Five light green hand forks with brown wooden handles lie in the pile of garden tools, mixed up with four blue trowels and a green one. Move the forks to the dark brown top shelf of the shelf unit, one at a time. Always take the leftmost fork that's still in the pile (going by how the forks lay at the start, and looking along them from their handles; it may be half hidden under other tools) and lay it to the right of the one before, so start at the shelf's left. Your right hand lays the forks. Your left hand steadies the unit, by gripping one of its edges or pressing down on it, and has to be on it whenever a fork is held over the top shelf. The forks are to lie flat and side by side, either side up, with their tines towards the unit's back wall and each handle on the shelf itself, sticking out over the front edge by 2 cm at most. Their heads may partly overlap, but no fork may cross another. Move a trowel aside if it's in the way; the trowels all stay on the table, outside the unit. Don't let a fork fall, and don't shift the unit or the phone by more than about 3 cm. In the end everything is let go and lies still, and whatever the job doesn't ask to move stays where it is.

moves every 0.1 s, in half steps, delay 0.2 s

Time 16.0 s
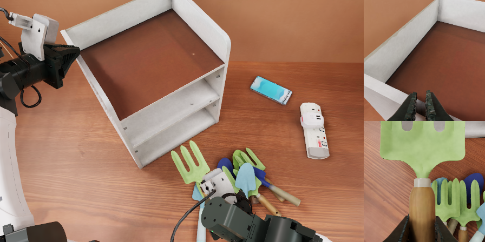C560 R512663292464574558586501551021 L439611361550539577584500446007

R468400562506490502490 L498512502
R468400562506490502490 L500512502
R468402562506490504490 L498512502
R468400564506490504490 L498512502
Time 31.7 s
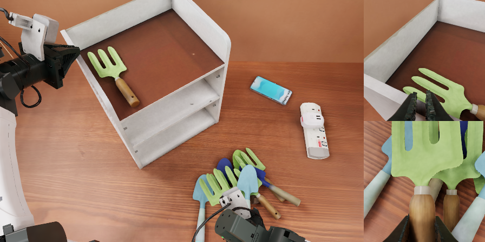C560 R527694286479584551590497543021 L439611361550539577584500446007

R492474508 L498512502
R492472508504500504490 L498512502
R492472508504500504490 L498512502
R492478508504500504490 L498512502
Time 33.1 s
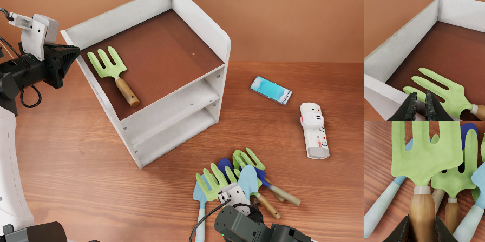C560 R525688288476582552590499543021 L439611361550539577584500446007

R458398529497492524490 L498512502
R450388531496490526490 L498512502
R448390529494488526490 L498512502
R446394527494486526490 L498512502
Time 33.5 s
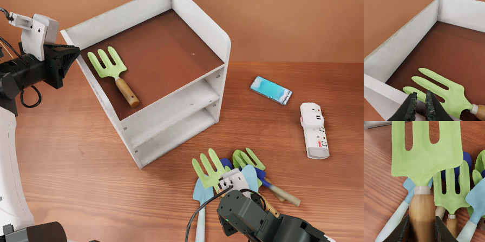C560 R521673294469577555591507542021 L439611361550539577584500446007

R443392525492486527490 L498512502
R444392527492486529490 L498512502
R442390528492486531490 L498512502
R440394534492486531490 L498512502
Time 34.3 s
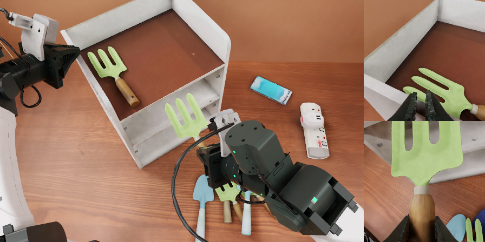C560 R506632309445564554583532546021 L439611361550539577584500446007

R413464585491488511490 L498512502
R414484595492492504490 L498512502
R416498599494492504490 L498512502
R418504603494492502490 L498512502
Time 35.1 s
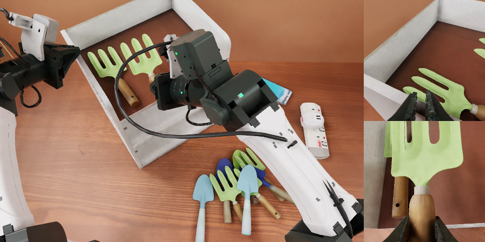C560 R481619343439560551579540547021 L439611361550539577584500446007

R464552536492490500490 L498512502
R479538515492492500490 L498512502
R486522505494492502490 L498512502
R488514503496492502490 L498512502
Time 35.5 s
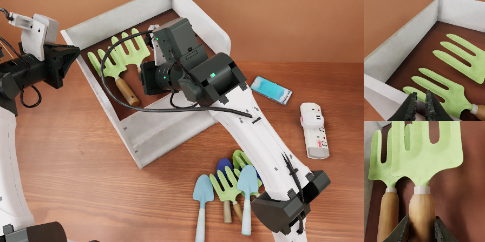C560 R474625352439562549579540547021 L439611361550539577584500446007

R490514501494494502490 L498512502
R490514503494494502490 L498512502
R490518503494494502490 L498512502
R490522503494496500490 L498512502
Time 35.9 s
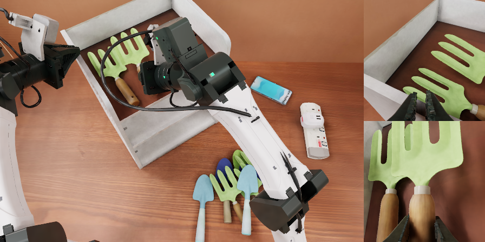C560 R474625352438562549578540548021 L439611361550539577584500446007

R492518500496496500490 L498512502
R494514500 L498512502
R496512500 L498512504
R500510502 L498512502
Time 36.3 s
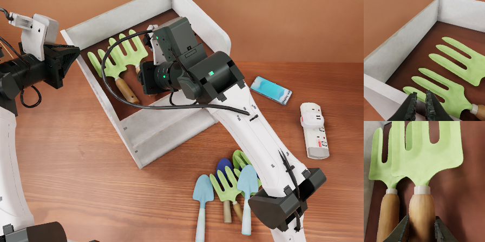C560 R473626353437562547577541549021 L439611361550539577584500446007

R500506502 L498512502
R500504502 L498512502
L498512502
L498512502
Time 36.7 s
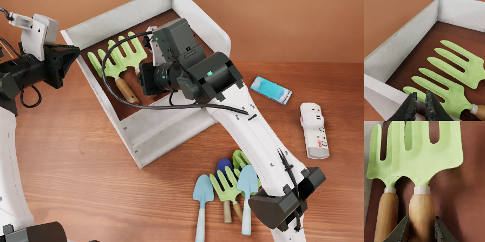C560 R472627353436562545576542549021 L439611361550539577584500446007

L498512502
R502504500500500498509 L498512502
R500510500 L498512502
R500514500498500498500 L498512502
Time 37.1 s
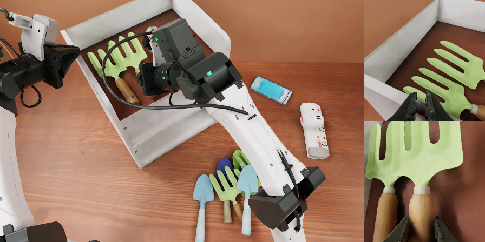C560 R472628353437563545576542549021 L439611361550539577584500446007

R502514498 L498512502
R506510496 L498512502
R508510494 L498512502
R508508494496500496500 L498512502
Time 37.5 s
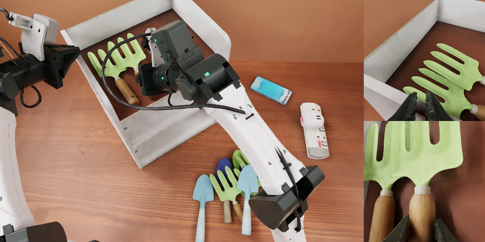C560 R471629354436562546576542550021 L439611361550539577584500446007

R508510494496500496500 L498512502
R508508494496500496500 L498512502
R508508494496500496500 L498512502
R508508494496500496500 L498512502
R506506496 L498512502
R506504496 L498512502
R504504498 L498512502
R502504500 L498512502
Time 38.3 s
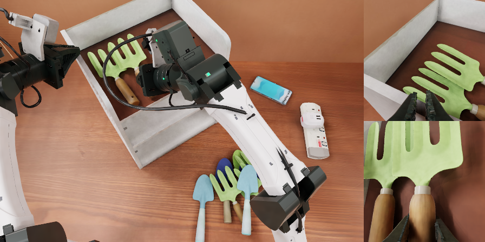C560 R472629353436562545576542550021 L439611361550539577584500446007

R500504500 L498512502
R500504500 L498512502
R500502502498502498514 L498512502
R500502500498502498513 L498512502
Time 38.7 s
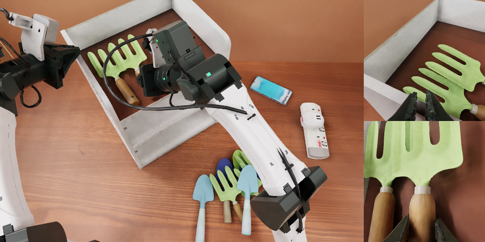C560 R472629353436562545576542550021 L439611361550539577584500446007

R498500504500502500520 L498512502
R496500508500502500513 L498512502
R498494508502504500507 L498512502
R499484510504506500500 L498512502
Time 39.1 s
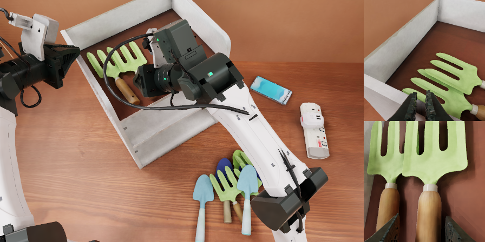C560 R472628351435563543575543551042 L439611361550539577584500446007

R497472512508508504500 L498512502
R497456512515510509500 L498512502
R498444504517510511500 L498512502
R504434494515508511500 L498512502
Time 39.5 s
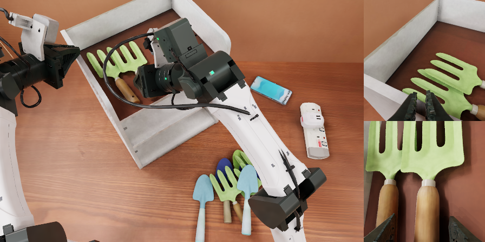C560 R473628351437564543576542549046 L439611361550539577584500446007

R531426456506504506500 L498512502
R551420423500500502500 L498512502
R572430400502508498500 L498512502
R578444395508516498500 L498512502
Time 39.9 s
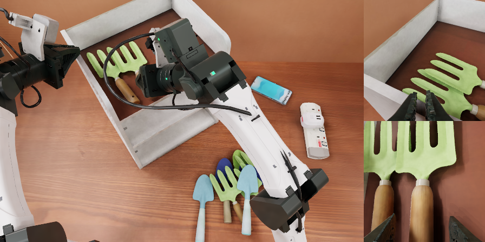C560 R476627349440567544579541547046 L439611361550539577584500446007

R582478401510524493500 L498512502
R577502411510526493500 L498512502
R576532427508530492500 L498512502
R574550437507532490500 L498512504
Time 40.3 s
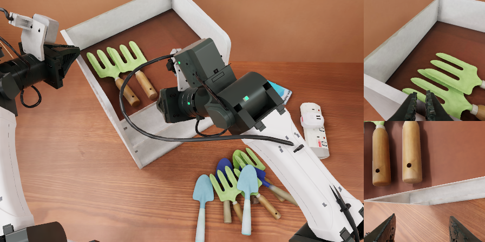C560 R490627331448573544584536541046 L439611361550539577584500446007

R573554442507532490500 L498512502
R573550442507532490500 L498512502
R573548444510532491500 L498512502
R571548446510532491500 L498512502
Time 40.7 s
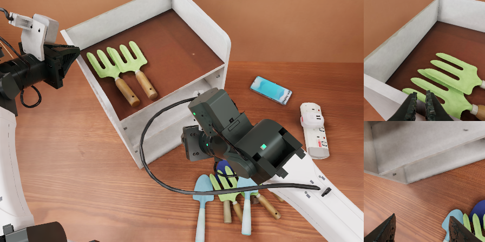C560 R504642317463580547592526529046 L439611361550539577584500446007

R571550448510532491500 L498512502
R571552448510534491500 L498512502
R571556448510534491500 L498512502
R573556448510534491500 L498512502
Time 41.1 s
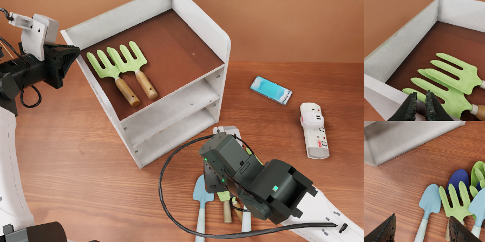C560 R517656305479585549597515517046 L439611361550539577584500446007

R573558450510536491500 L498512502
R571560450510536493500 L498512502
R569562450510536493500 L498512502
R567562450512536493500 L498512502
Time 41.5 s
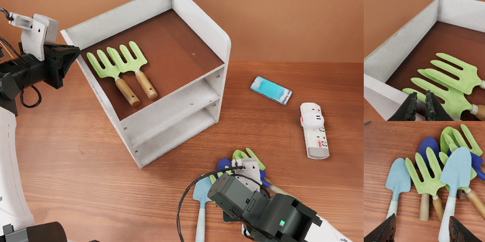C560 R531671292496588548600502504046 L439611361550539577584500446007

R539532476514528501500 L498512502
R508502502517522511500 L498512502
R491482515515514513500 L498512502
R487480515513508511500 L498512502
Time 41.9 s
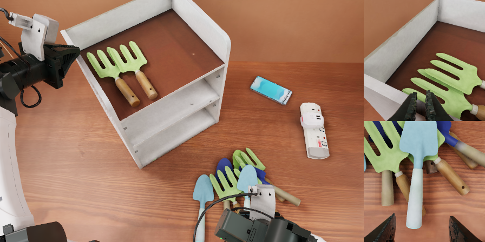C560 R542682283511588547599492492046 L439611361550539577584500446007

R487482513513504509500 L498512502
R487482513513504509500 L498512502
R487484511511502509500 L498512502
R489486511506502508500 L498512502
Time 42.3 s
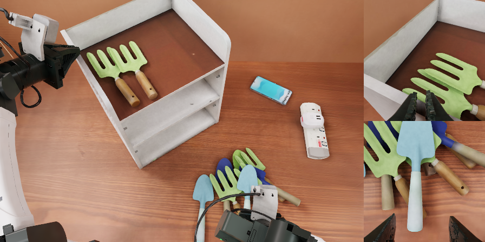C560 R543682283511587548599494488046 L439611361550539577584500446007

R490490507504500506500 L498512502
R492492504 L498512502
R494492502 L498512502
R494494502 L498512502
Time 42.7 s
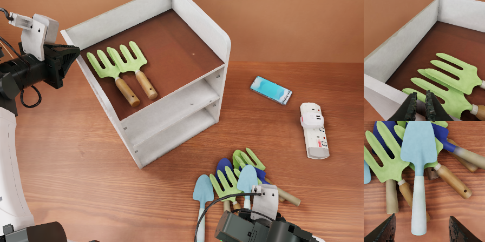C560 R542681284510585551599497487046 L439611361550539577584500446007

R494494502 L498512502
R496496500 L498512502
L498512502
L498512502
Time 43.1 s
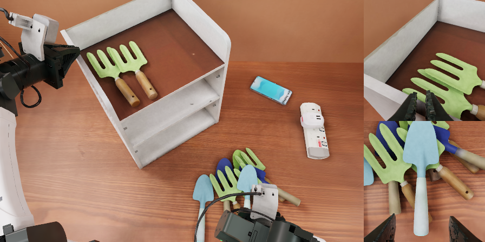C560 R541680285509585552599498487046 L439611361550539577584500446007

L498512502
R496542506498500500491 L498512502
R495584510500498500491 L498512502
R510610501495498490495 L498512502
R527610490491498483500 L498512502
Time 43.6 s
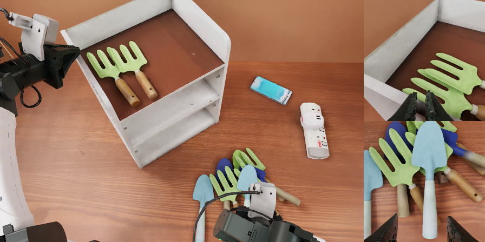C560 R538681287503584555599505487040 L439611361550539577584500446007

R525574490491498485500 L498512502
R527546490491500487500 L498512502
R524528493493500490500 L498512502
R519526491493500490500 L498512502
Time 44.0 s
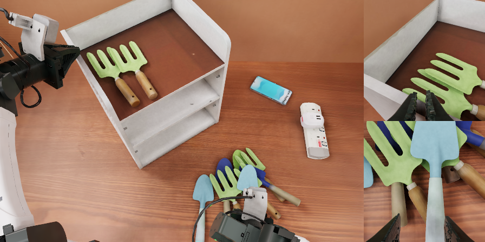C560 R537694287505584554599503487038 L439611361550539577584500446007

R519526491493498490500 L498512502
R519524491493500490500 L498512502
R515518491494500492500 L498512502
R510512493 L498512502
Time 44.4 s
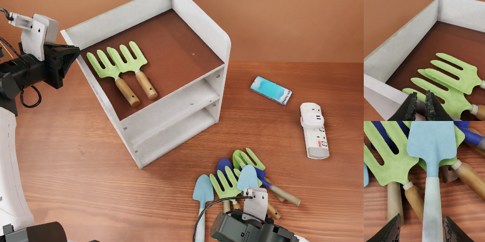C560 R539695287506584554599501487038 L439611361550539577584500446007

R506508496 L498512502
R504506496 L498512502
L498512502
L498512502
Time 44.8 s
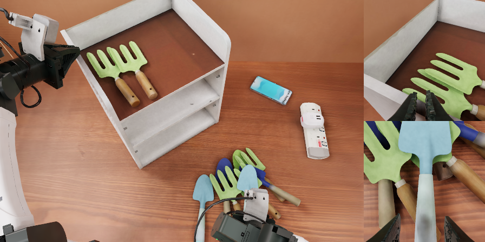C560 R540697286508585552599498487038 L439611361550539577584500446007

R504514498 L498512502
R508528500 L498512502
R506534500 L498512502
R502532500 L498512502
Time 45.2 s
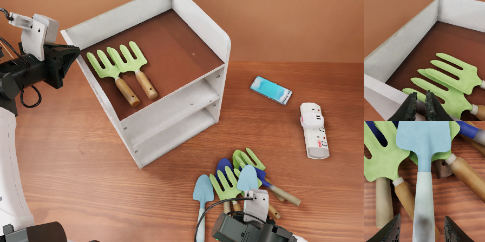C560 R541698286508585552599498487038 L439611361550539577584500446007

R500528500 L498512502
R500524500 L498512502
R498516500 L498512502
R498510502 L498512502
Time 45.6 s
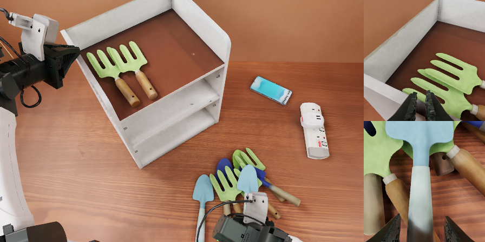C560 R541703286509585551599498487038 L439611361550539577584500446007

R496506502 L498512502
L498512502
R498500502502500502462 L498512502
R496498502502500502462 L498512502
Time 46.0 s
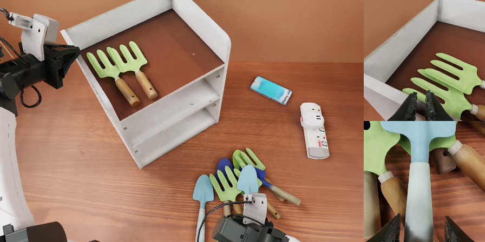C560 R541706286509585551599497487038 L439611361550539577584500446007

R498498502502500502479 L498512502
R498498502502500502479 L498512502
R498498502502500502479 L498512502
R498486502 L498512502
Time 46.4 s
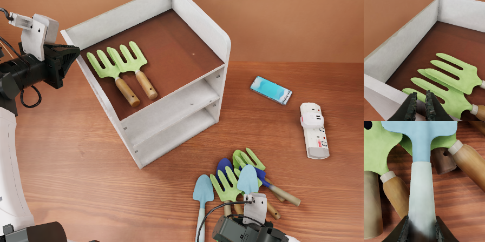C560 R541706286509585551599497487022 L439611361550539577584500446007

R498476502 L498512502
R498458502 L498512502
R490440505 L498512502
R481420511504500508490 L498512502
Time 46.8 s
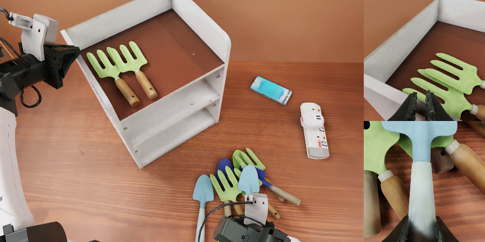C560 R542706285509585551599497487022 L439611361550539577584500446007

R477412513505500510490 L498512502
R479434511504500508490 L498512502
R481458509504500508490 L498512502
R488478507 L498512502
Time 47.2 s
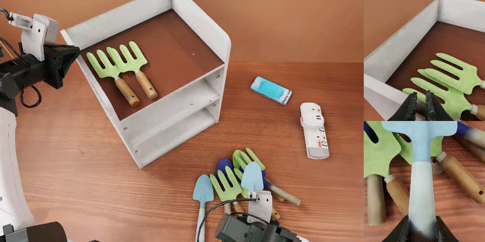C560 R543696285510586551599496487022 L439611361550539577584500446007

R490480507 L498512502
R490480507 L498512502
R490480505 L498512504
R490484505 L498512502
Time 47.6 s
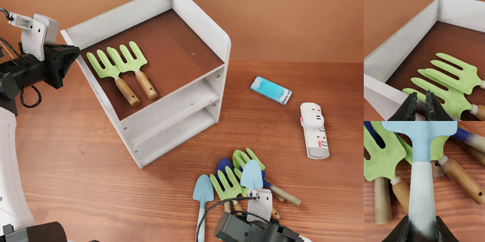C560 R542694285509586551599497487022 L439611361550539577584500446007

R492490504 L498512502
R496494502 L498512502
L498512502
L498512502
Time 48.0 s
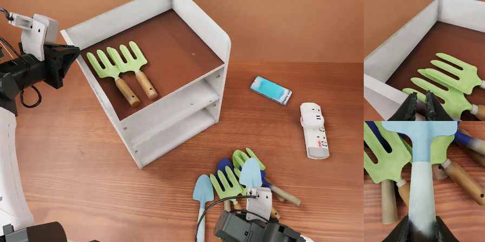C560 R541692286508585552599499487022 L439611361550539577584500446007

L498512502
L498512502
R513502523500498498490 L498512502
R527502544498498496490 L498512502
R547506575494492494490 L498512502
R560512591489484489490 L498512502
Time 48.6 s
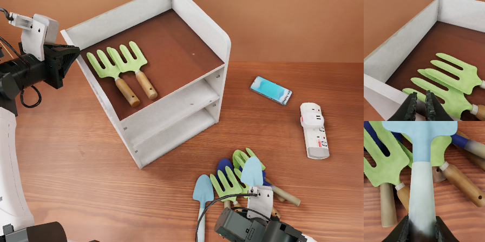C560 R542692288509585552599499484022 L439611361550539577584500446007

R566520598485474485490 L498512502
R562522596481466483490 L498512502
R554518601481464487490 L498512502
R550514605485466491490 L498512502
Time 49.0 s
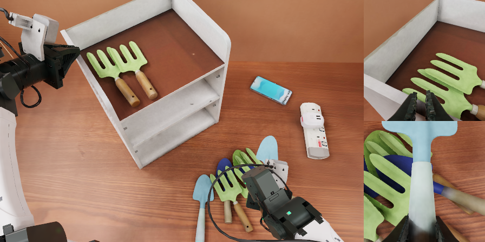C560 R554692306514585550597497478022 L439611361550539577584500446007

R549510611488468493490 L498512502
R551512611488472493490 L498512502
R548526607490474495490 L498512502
R546538603494476496490 L498512502
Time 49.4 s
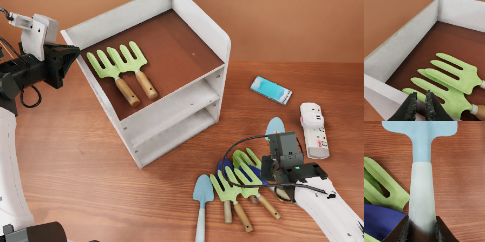C560 R566694324516589544598490486022 L439611361550539577584500446007

R528572564494480498490 L498512502
R508596532496484500490 L498512502
R494590502494488502490 L498512502
R493582478490492505490 L498512502
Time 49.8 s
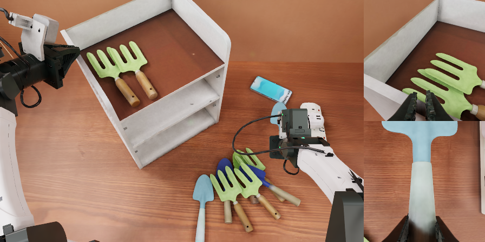C560 R574700341517588544599485492022 L439611361550539577584500446007

R492558472488494505490 L498512502
R495538476492496504490 L498512502
R495528480492496504490 L498512502
R495528480492496504490 L498512502
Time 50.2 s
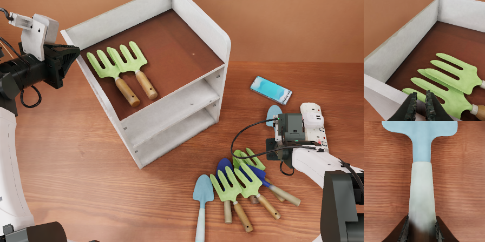C560 R574708342516588544599485495022 L439611361550539577584500446007

R495528480492496504490 L498512502
R495526480492498504490 L498512502
R495524482494498504490 L498512502
R497514488 L498512502
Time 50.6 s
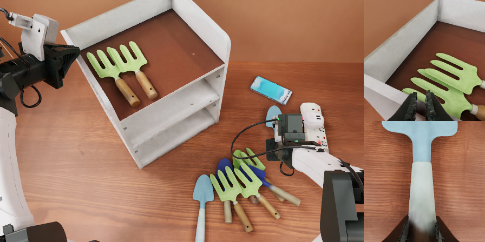C560 R574709341515589543599485496022 L439611361550539577584500446007

R498506496 L498512502
L498512502
L498512502
L498512504
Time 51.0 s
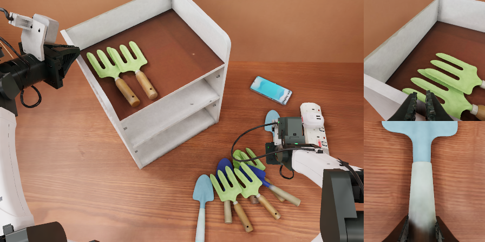C560 R573711339513590542599487497022 L439611361550539577584500446007

R500500500500500500527 L498512502
R500500500500500500527 L498512502
R500500500500500500521 L498512502
L498512502
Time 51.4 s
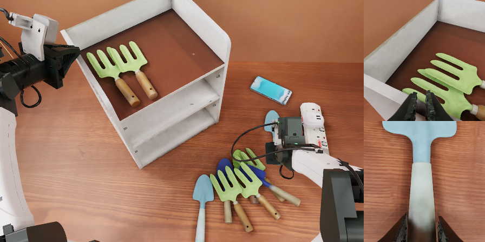C560 R573711340513590542599487497037 L439611361550539577584500446007

L498512502
L498512502
R498488498 L498512502
R498476498 L498512502
R498450502 L498512502
R500426506 L498512502
R499386518512494501500 L498512504
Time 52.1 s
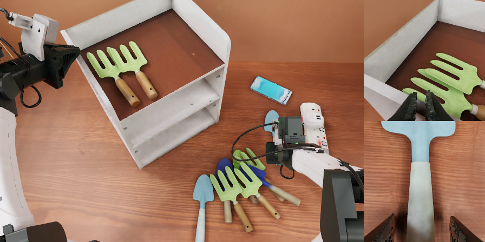C560 R573711338513591539599487497047 L439611361550539577584500446007

R500350536522488503500 L498512502
R485352509528480506500 L498512502
R467374476529474508500 L498512504
R446416435523472509500 L498512502
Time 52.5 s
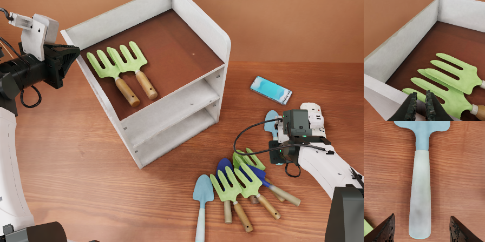C560 R573699335510592537599489501047 L439611361550539577584500446007

R434458406515470509500 L498512502
R427484390511470509500 L498512502
R425488390511472509500 L498512504
R425486392513474509500 L498512502
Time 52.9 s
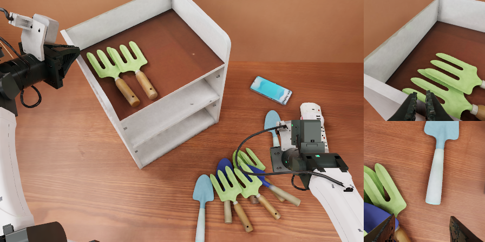C560 R566687324500588547599493513047 L439611361550539577584500446007

R428486394513476509500 L498512502
R432488394511480511496 L498512502
R434488394511484511500 L498512502
R438490396511488511500 L498512502
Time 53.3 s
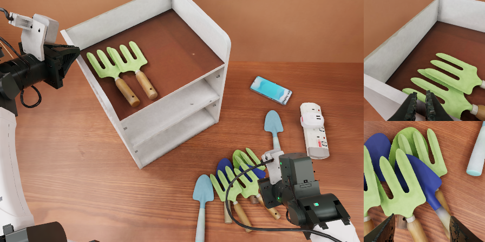C560 R553686305488586550595495531047 L439611361550539577584500446007

R446490399513492511500 L498512502
R477490443511506509500 L498512502
R503492490508522508500 L498512502
R517492513508526504500 L498512502
